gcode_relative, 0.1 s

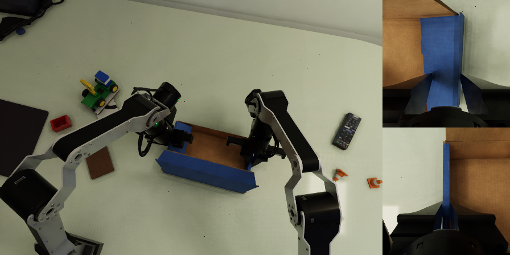R 349 -128 29, -43 -2 -90, 1 100 -2, 8. L 349 107 54, 0 -28 -96, 2 96 -28, 41. Camera 155 0 771, 34 9 -94, 24 -97 -1

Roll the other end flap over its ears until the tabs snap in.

T1 G91 G1 X0.0 Y0.6 Z0.0 A0.0 B0.0 C0.0 S0.0
T2 G91 G1 X0.0 Y0.0 Z0.0 A0.0 B0.0 C0.0 S41.7
